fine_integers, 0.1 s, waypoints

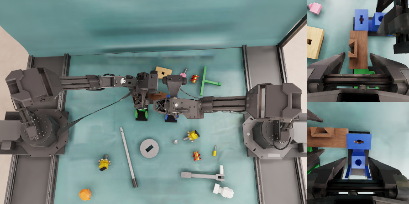R 112 -67 43, 25 1 -97, -4 -100 -2, 44. L 163 9 39, -3 -61 -79, -100 5 1, 53. Camera -159 -6 1039, 28 2 -96, 1 -100 -1
11167,-6667,4289,-31026,615,-4005,4424,16284,901,3918,17976,-18780,6042,5311

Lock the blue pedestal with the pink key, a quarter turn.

11347,-7153,4262,-31098,643,-3978,4354,16216,1852,4668,17930,-18780,5952,5396
